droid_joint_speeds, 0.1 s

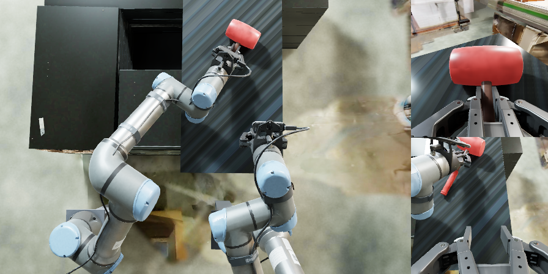R joints -72 -54 -112 -77 81 16, 375 -371 559, 46 -3 -89, -3 -100 2, 47. L joints -124 -139 -70 -5 95 -4, 716 -313 341, 73 -40 -55, -47 -88 1, 19. Camera 277 -201 1653, 7 0 -100, 0 -100 0

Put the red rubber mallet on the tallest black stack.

[0.00, 0.00, 0.00, 0.00, 0.00, 0.00, 0.46, -0.01, 0.04, -0.02, -0.02, 0.01, -0.01, 0.53]
